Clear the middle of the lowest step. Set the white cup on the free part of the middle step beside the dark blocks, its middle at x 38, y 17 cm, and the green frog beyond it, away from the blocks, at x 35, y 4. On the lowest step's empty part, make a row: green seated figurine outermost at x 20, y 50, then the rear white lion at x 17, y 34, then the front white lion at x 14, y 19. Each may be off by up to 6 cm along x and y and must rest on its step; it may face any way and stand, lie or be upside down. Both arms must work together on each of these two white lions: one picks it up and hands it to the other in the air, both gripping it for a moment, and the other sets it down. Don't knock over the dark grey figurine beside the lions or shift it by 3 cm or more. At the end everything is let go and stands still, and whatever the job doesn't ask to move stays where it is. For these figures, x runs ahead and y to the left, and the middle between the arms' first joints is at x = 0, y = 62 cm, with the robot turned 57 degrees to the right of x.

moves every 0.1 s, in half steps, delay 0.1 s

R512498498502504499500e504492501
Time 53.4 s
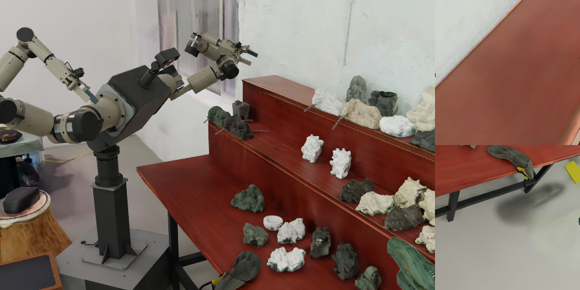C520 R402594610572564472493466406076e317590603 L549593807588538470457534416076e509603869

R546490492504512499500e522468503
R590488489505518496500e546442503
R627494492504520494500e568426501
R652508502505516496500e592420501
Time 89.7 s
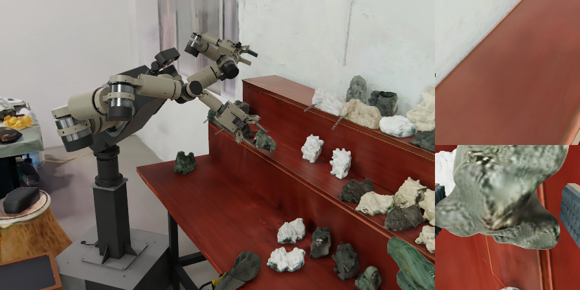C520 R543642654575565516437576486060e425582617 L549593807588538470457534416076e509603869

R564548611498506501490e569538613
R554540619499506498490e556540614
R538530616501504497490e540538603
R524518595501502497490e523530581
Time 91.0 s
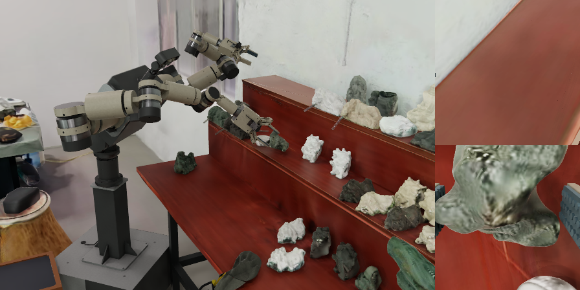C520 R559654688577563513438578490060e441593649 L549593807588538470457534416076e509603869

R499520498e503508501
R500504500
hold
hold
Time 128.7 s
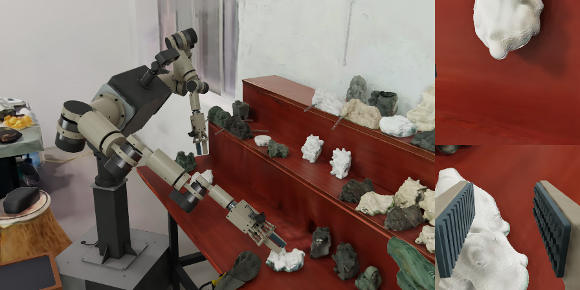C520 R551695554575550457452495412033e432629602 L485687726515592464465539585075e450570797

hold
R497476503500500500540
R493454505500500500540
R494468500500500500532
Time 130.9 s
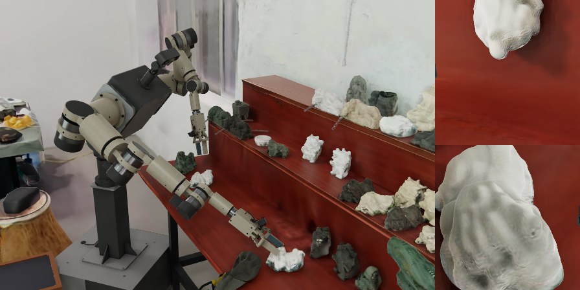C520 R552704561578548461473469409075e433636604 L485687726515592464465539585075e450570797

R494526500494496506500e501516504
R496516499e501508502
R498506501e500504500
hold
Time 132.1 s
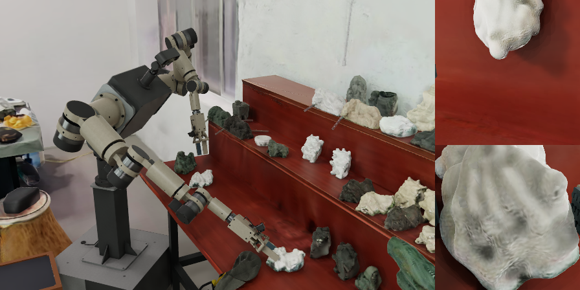C520 R551708560578549461477464410068e433639604 L485687726515592464465539585075e450570797

R496500512500496500490
R490500521
R488500519500496500490
R490500519500494500490
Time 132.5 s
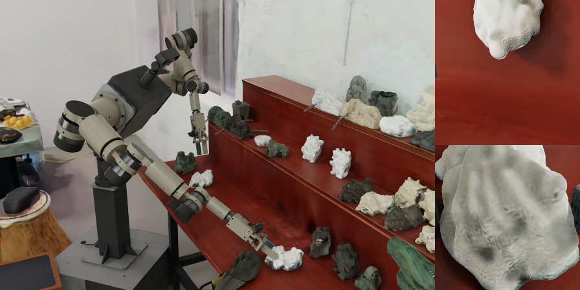C520 R550708563578549462478464409068e432637602 L485687726515592464465539585075e450570797

R492500518501494502490
R494498517
R496498512500496500490
R496500512
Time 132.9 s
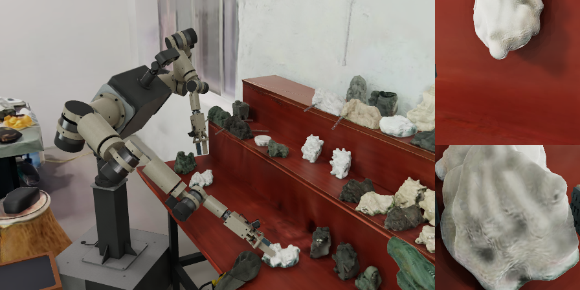C520 R548708566579550464481464408068e430634600 L485687726515592464465539585075e450570797

R496500512e500488500
R496500512500496500490
R498500511
R497500510
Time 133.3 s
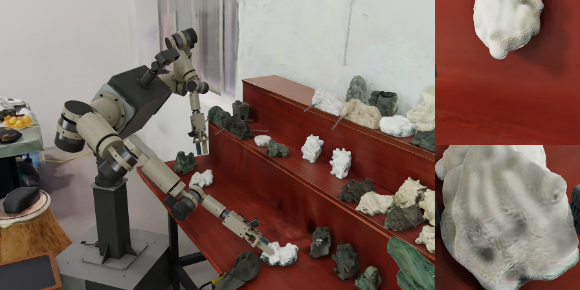C520 R547708568580549466483464408068e430632599 L485687726515592464465539585075e450570797

R497500510500496500490
R497500510
R496500508e501492502
R499500509
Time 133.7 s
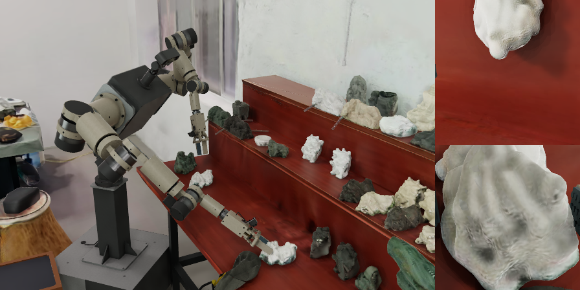C520 R546708570581549467484464408068e429631598 L485687726515592464465539585075e450570797

R499498509
R499500509
R500500506500496500490
R500500506
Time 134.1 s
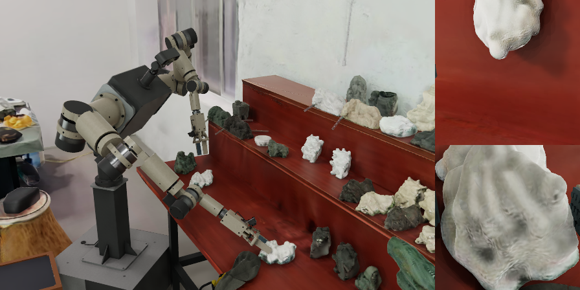C520 R546708571581549467485464408068e429630599 L485687726515592464465539585075e450570797

R498500507
R499500509
R498500507
R498500507
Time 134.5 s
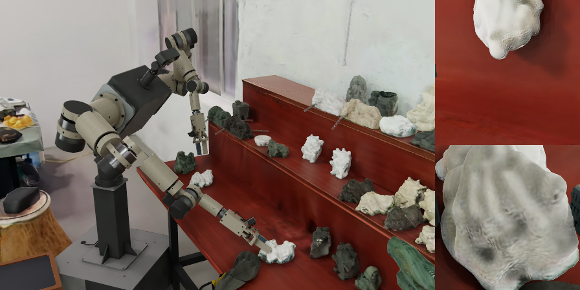C520 R546708572581549468485464408068e429630598 L485687726515592464465539585075e450570797

R499500509
R499500509500496500490
R500500506
R501500504500498500514
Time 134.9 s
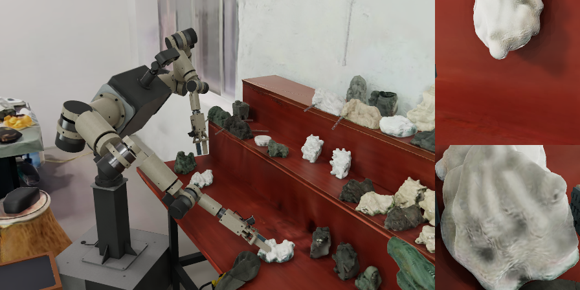C520 R545708573581549469486464408068e429629598 L485687726515592464465539585075e450570797

R501500504500500500509
R501500504500500500508
R501496504
hold
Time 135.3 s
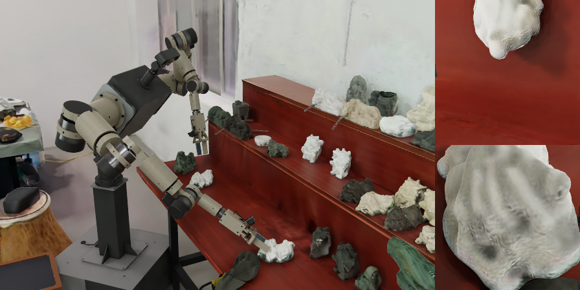C520 R545708573581549469486464408075e429629598 L485687726515592464465539585075e450570797

hold
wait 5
R506502498503496503500
R509502497506494506500
R509502495506496506500
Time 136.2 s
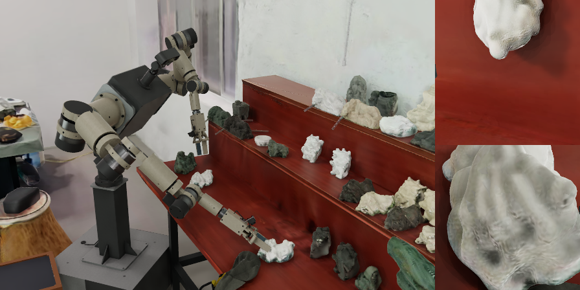C520 R546708573581551472489465407075e428630597 L485687726515592464465539585075e450570797

R508502497506496504500
R508502497506496504500
R505500496506498504500
R506502498505498502500
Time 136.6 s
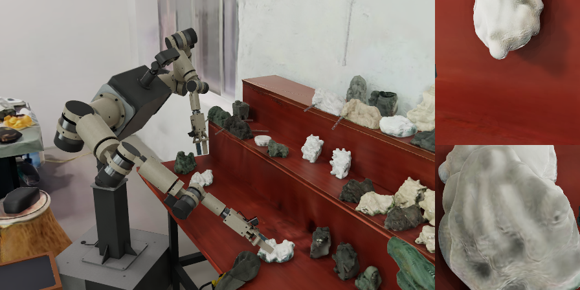C520 R547709573580556477494469405075e427634596 L485687726515592464465539585075e450570797

R506504498503498503500
R504504501505498502500
R504502501
R504504499503496501500
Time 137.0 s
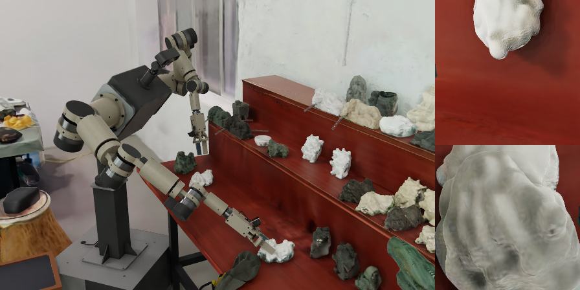C520 R548709572579558479495471404075e427636596 L485687726515592464465539585075e450570797

R504504499503496503500
R504504501
R504504501503498501500
R502504499505498502500
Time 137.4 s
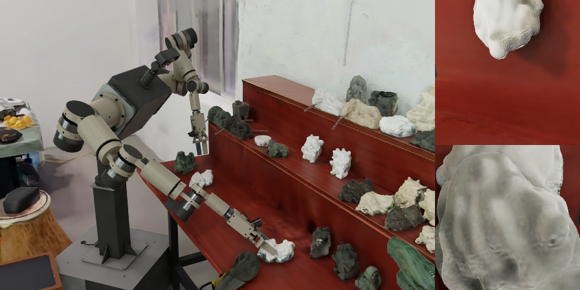C520 R549710572578559481498473404075e428637597 L485687726515592464465539585075e450570797

R502502499
R504502499503498503500
R504504499
R504502499501498502500
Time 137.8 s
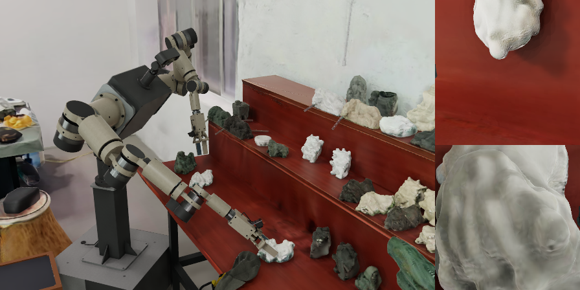C520 R550711572577562484500476403075e430637600 L485687726515592464465539585075e450570797

hold
hold
hold
hold
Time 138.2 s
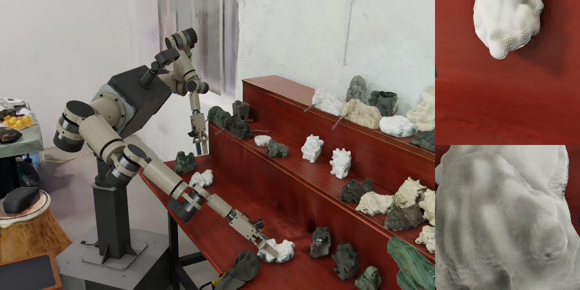C520 R550711572577562485501476403075e431638601 L485687726515592464465539585075e450570797

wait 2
R500500500500500500460
R500500500500500500460
R500500500500500500460
R500500500500500500460
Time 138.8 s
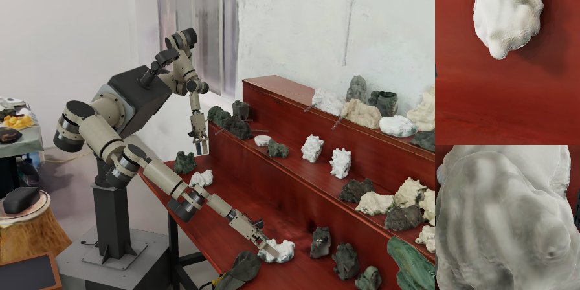C520 R550711572577562485501476403072e431637601 L485687726515592464465539585075e450570797

R500500500500500500460
R500498500
R500496500
R495482504
R491470503
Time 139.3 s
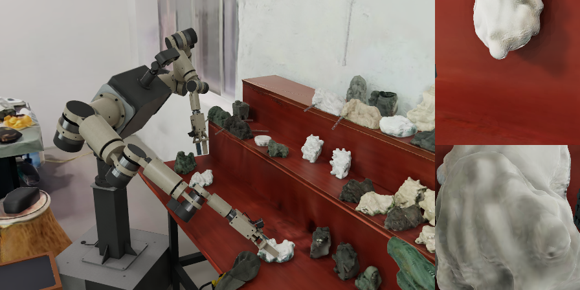C520 R550710572577562485501476403072e430636600 L485687726515592464465539585075e450570797

R486450503
R481436507
R487460500
R497488497
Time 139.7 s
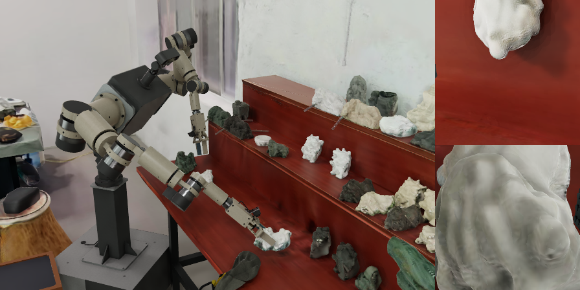C520 R547701574577562486501476403072e427626596 L485687726515592464465539585075e450570797

hold
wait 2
R500500506502498499490e499500498
R500498528503494501490e497496497
R495498557505486502490e494488494
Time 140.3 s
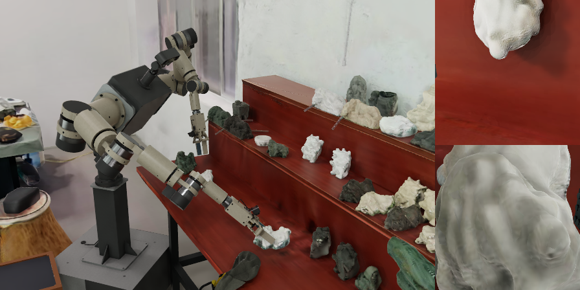C520 R547700575577563487502477403072e426624595 L485687726515592464465539585075e450570797

R493492586507480502490e488484490
R486490607509476501490e485480488
R478484627511470500490e483476487
R467478642511468500490e480474486
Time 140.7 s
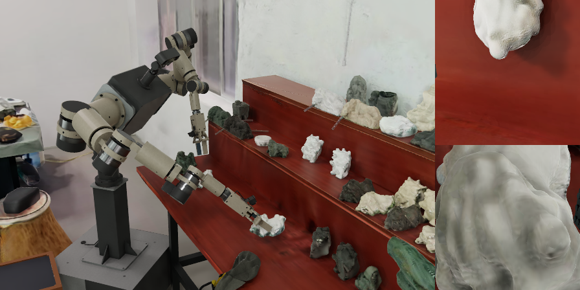C520 R544698596577564504519483403072e424621593 L485687726515592464465539585075e450570797

R455468651511466500490e477472485
R442460657513462500490e476472485
R430454659515462499490e476472485
R420450655515464499490e474472486
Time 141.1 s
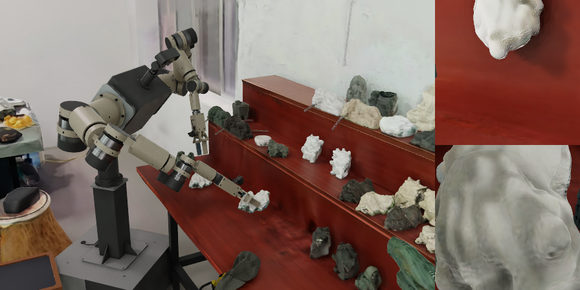C520 R533691630572562530545491411072e419615589 L485687726515592464465539585075e450570797

R413444647512466498490e474474486
R410442633511466496490e474476488
R411442618511470496490e477478489
R417448600510474498490e479482490
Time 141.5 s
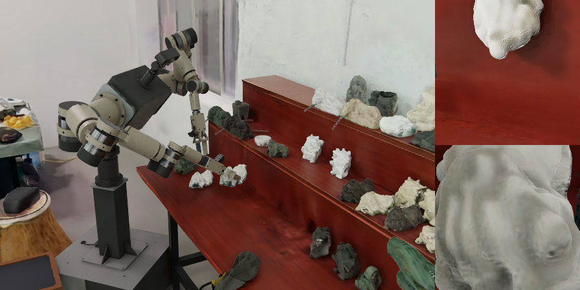C520 R515679661563557553566498425072e414610587 L485687726515592464465539585075e450570797

R429456579510478498490e483486494
R448466555508484497490e487490494
R469480531504492499490e492494496
R489492510e497496499
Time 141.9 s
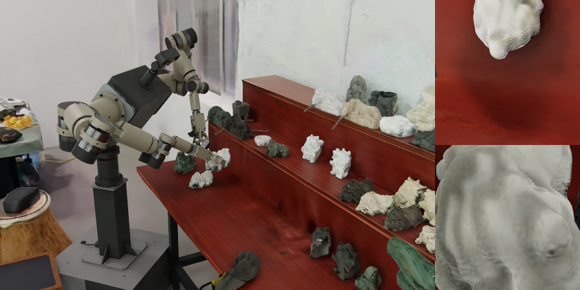C520 R501671676555552565576501435072e410607585 L485687726515592464465539585075e450570797

hold
hold
hold
hold
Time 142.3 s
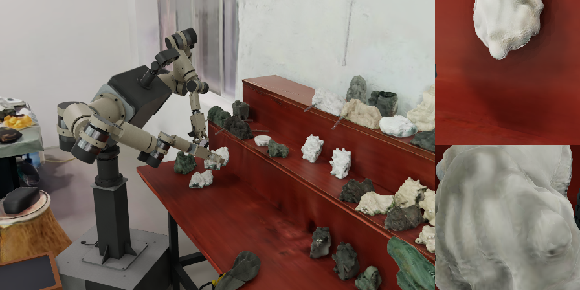C520 R500670677555552566576501436073e410607585 L485687726515592464465539585075e450570797

L501496491497502499500e502500499
L500490466490506495500e513502502
L500482436482508492500e533504503
L503470414476510492500e549508506
L509456401469510490500e560512506
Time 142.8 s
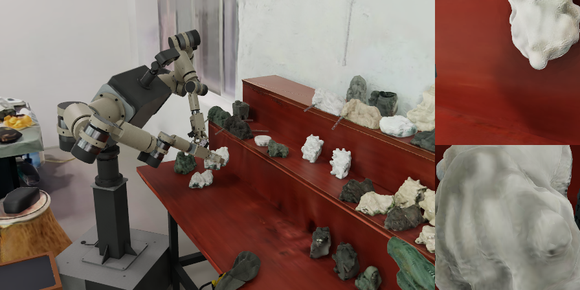C520 R500670677555552566576501436073e410607585 L485683716517587454471549582075e455571798

L517444400466504489500e565518508
L527438409466498489500e567522510
L540434422469494490500e567526510
L549440442473490491500e561528510
